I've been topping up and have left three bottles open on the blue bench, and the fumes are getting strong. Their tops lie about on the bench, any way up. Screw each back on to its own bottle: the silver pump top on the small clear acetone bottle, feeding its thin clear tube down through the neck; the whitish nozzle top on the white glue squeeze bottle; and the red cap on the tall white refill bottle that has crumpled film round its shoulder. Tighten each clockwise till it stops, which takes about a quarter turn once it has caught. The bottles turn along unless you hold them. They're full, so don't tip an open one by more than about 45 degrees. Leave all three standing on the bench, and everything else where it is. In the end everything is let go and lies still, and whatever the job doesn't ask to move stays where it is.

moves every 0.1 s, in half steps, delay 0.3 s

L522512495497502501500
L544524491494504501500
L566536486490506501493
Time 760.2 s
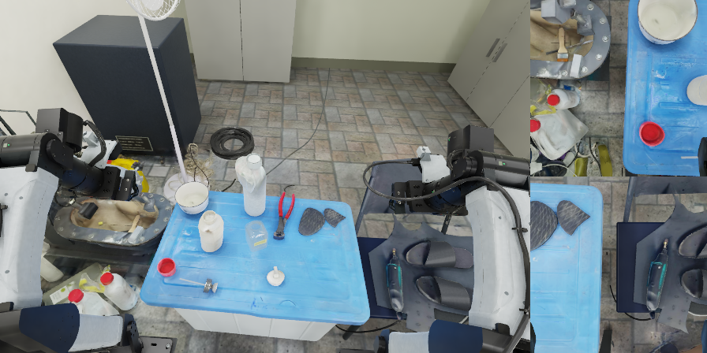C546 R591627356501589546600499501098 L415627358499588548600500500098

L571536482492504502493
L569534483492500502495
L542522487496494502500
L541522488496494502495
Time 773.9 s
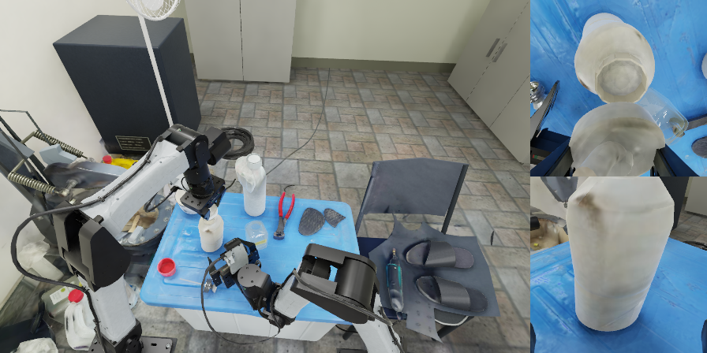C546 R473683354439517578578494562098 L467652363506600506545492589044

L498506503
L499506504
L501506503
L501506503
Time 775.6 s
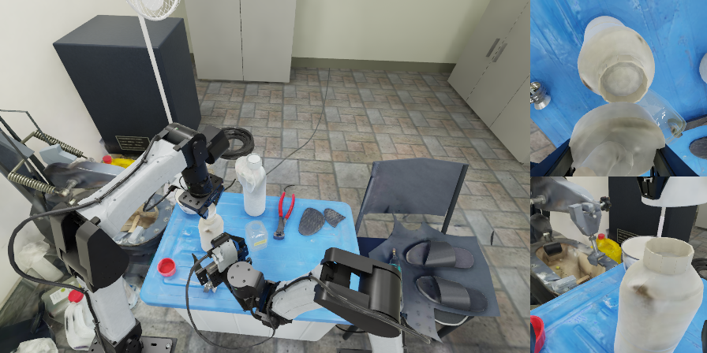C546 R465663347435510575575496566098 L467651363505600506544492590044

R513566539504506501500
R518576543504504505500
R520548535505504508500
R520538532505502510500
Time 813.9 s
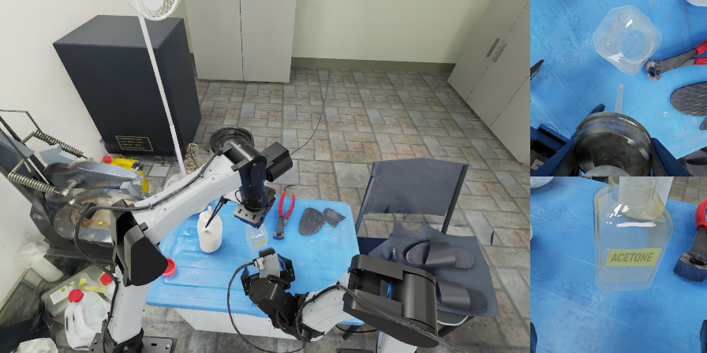C546 R503688347472537589594491533097 L501654359510599512542485589040

R510476511524522506500 L499494502
R508478510524520506500 L498496503
R510468514522520510500 L498496503
R515464517520520510500
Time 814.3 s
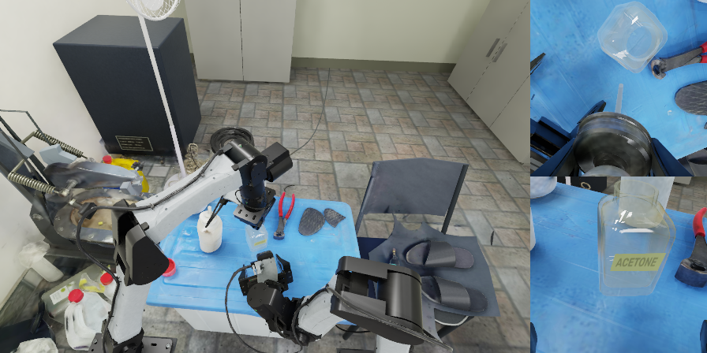C546 R502687347473532591594490532097 L501654358510599510542487590040

R519462519517520511500
R520464518515520510500
R521468516515520510500
R521470516513520509500
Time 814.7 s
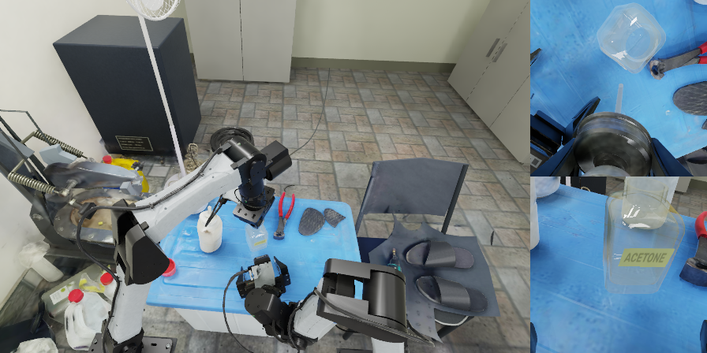C546 R500689346473528592594487531097 L501653358510599510541487590040

R519474515512518508500
R517480511508514505500
R513488509508510503500
R510494507504506501500
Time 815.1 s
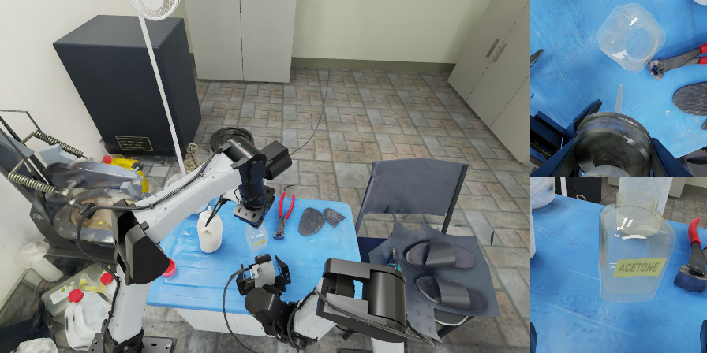C546 R501686347476525594595489528097 L501653358510599510541487590040

R507500504
hold
hold
hold
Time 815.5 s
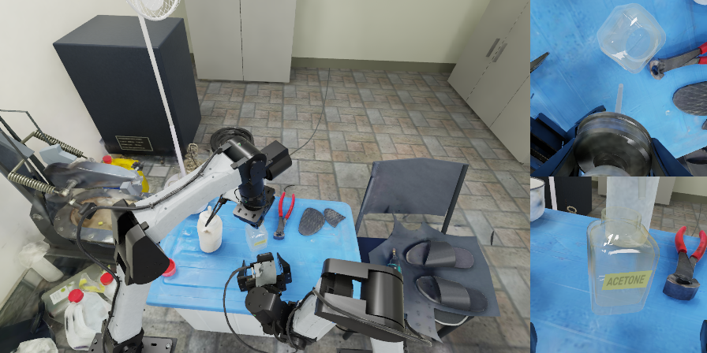C546 R502684348480521596597490523097 L501653358510599510541487590040

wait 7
R498506506502498501500
R496508517504498505500
R493512536508500510500
R491510554512500515500
R483500567515498517500
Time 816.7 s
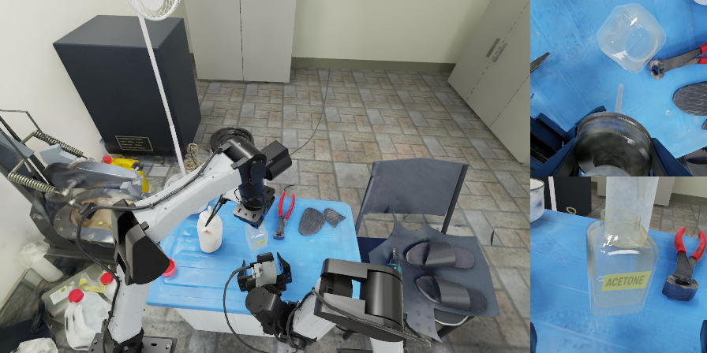C546 R502685349480520596597489523097 L501653358510599510541487590040

R471488574516496520500
R464476570515494521500
R466476564513494520500
R472480546512494515500
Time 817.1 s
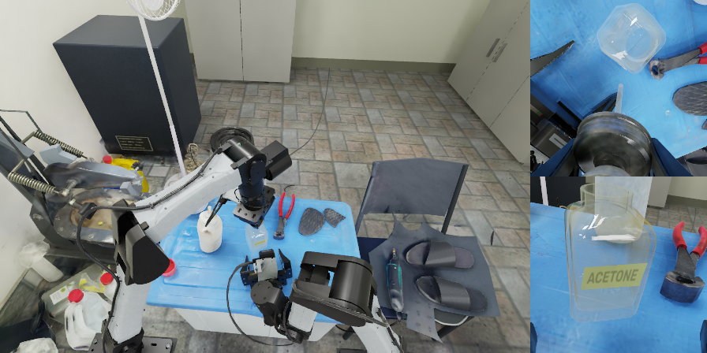C546 R503691357482518597597489521097 L501653358510599510541487590040

R478486534510494511500
R484488518506496509500
R485486512506496509500
R488486507505498508500
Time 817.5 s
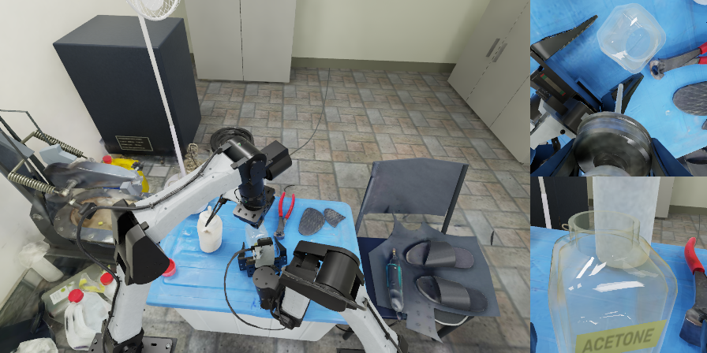C546 R500690366480512597598495521097 L501653358510599510541487590040

R493490507504498505500
R493492507
R493492507
R494494506502500504460
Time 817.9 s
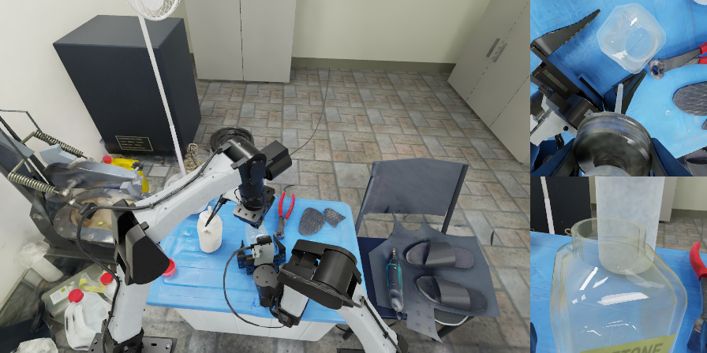C546 R499689367479510597598496521097 L501653358510599510541487590040

R498496503502500504460
R499498502501500503460
R500500500500500500460
R500500500500500500460
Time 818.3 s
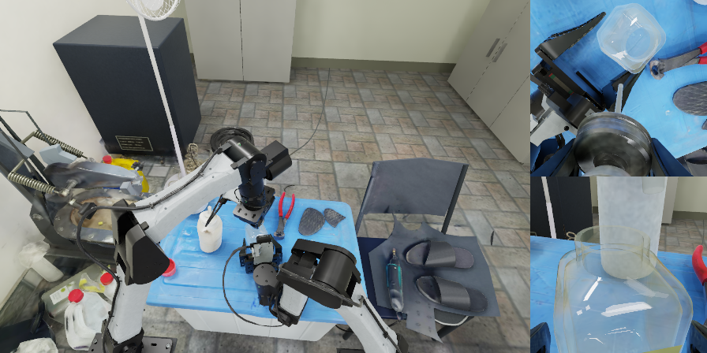C546 R498688368479508597598497522069 L501653358510599510541487590040

R500500500500500500460
R500500500500500500460
hold
hold
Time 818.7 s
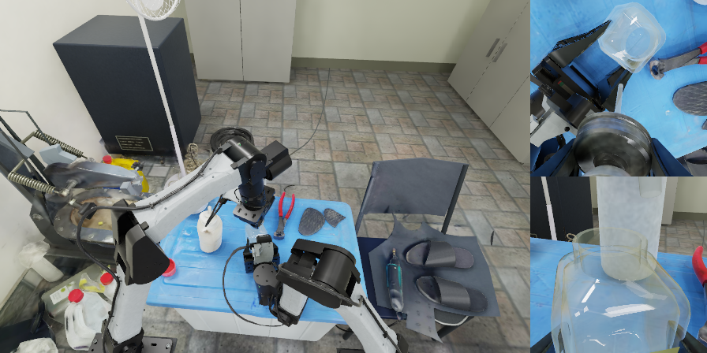C546 R498688368479508597598498522057 L501653358510599510541487590040

hold
R500498500
R502494494500502500490
R506492487500504500490
R510492478500508500490
R517492473500512500490
R519492467500514500490
R520492470500512500490
R519494474498512499490
R519494474498512499490
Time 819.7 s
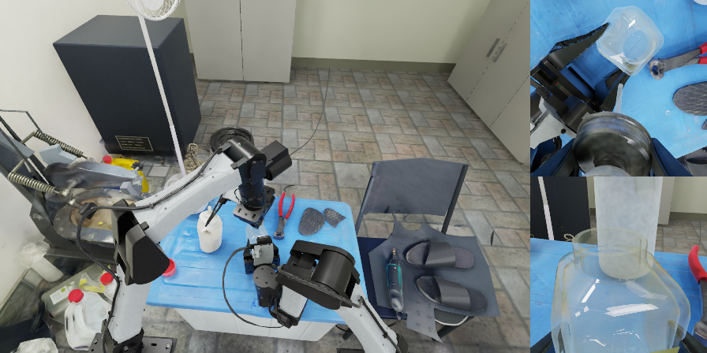C546 R499688367480508598598497520057 L501653358510599510541487590040

R519496474498512499490
R517496478498510499490
R514498483498508499490
R511500486498506499490
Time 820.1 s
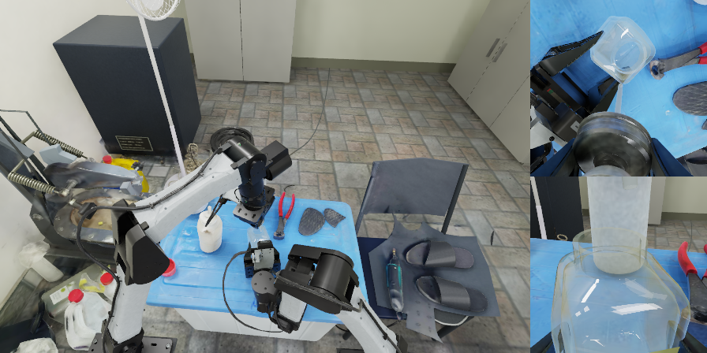C546 R500688364485507599599497516057 L501653358510599510541487590040

R510500488
R510500488
R509500489
R509500489
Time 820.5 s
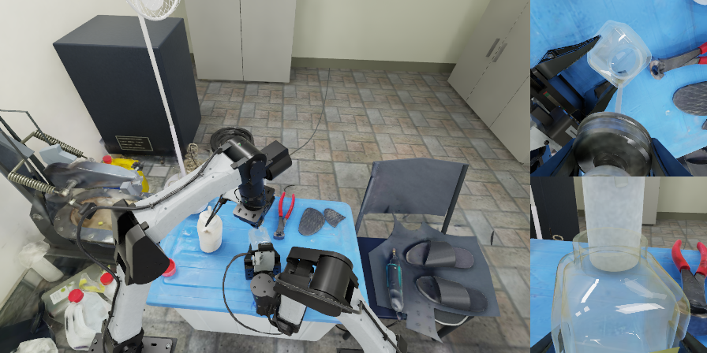C546 R501688362487507599599498513057 L501653358510599510541487590040

R508500491
R506500494
R504500498
hold
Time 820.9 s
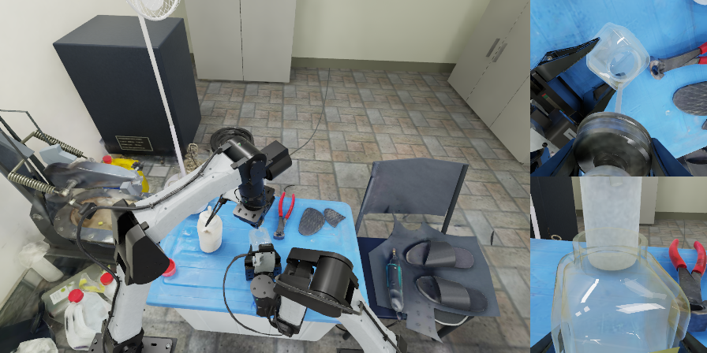C546 R502688361488507599599498512057 L501653358510599510541487590040

hold
hold
L505514503496500502490
L510526507495500504490
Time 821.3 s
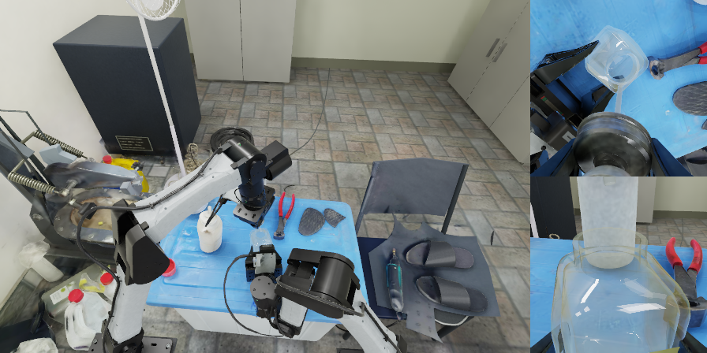C546 R502688361489508599599498512057 L501653358510599510541487590040

L516548513493500507490
L519558515492500509490
L519566515491500511490
L517570514491500511490
